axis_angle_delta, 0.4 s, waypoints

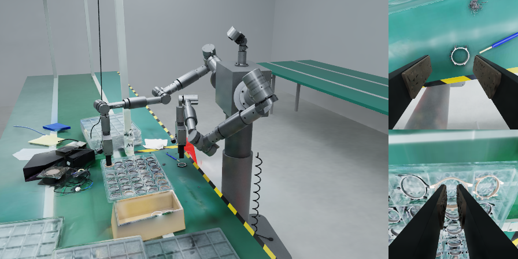R 684 -115 46, 1 -1 -100, 11 -99 1, 13. L 304 -113 71, 0 1 -100, -5 -100 -1, 59. Base. Head -15 52. Camera 559 1592 837, -18 -92 -34, -98 19 0

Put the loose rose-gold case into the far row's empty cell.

right position: 0.0 0.0 0.0; gripper: 2.2
left position: -1.1 -1.6 -4.4; rotation: -0.31 0.36 -0.88 0.8; gripper: 5.8
base: 0.0 0.0 0.0
